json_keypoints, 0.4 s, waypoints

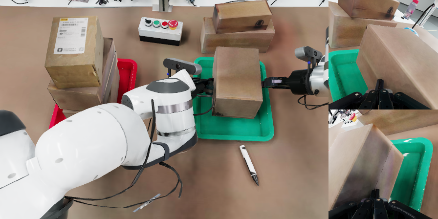R 516 -317 97, 39 65 -65, 28 -76 -59, 1. L 529 -157 95, 54 -71 -45, -59 -70 41, 0. Camera -8 -3 860, 49 0 -87, 0 -100 0
{"right": {"points": [468.6, -395.4, 174.6, 512.7, -309.3, 102.9, 518.5, -325.0, 90.6]}, "left": {"points": [463.7, -71.2, 148.9, 522.9, -163.7, 99.5, 534.6, -149.7, 91.4]}}

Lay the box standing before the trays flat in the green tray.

{"right": {"points": [471.9, -389.0, 151.0, 516.8, -300.9, 82.2, 523.0, -316.3, 69.7]}, "left": {"points": [465.8, -82.3, 128.6, 524.4, -176.7, 82.2, 536.9, -162.6, 73.9]}}
